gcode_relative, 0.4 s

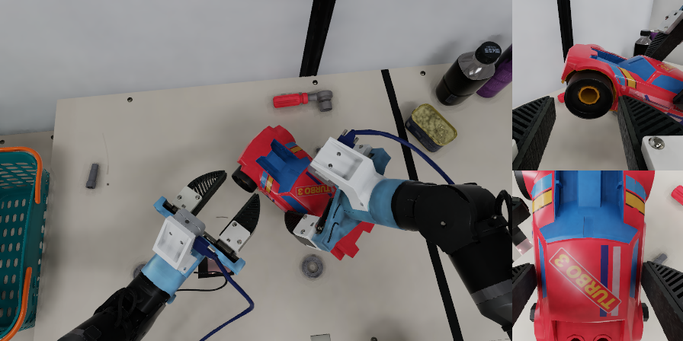R 318 -147 170, 38 43 -82, 73 -68 -2, 95. L 334 -26 172, 72 -69 -10, -69 -72 0, 55. Camera 169 -44 723, 33 -3 -94, -11 -99 -1

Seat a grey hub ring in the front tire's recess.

T1 G91 G1 X0.0 Y0.0 Z0.0 A0.0 B0.0 C0.0 S53.9
T2 G91 G1 X-9.4 Y9.9 Z0.7 A0.0 B0.0 C0.0 S54.7
